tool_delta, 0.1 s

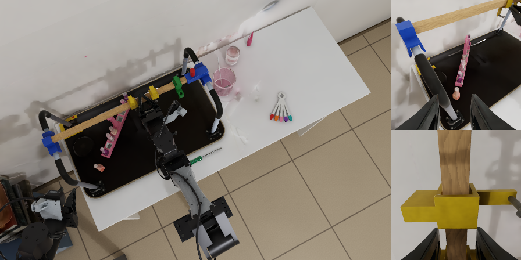R -163 975 363, -44 -1 90, -2 100 1, 37. L -367 952 71, 7 46 89, 100 0 -8, 33. Camera 1249, 0 97 26, 100 0 0

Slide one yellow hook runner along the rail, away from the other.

R463502501499500500500 L500502500499500500501
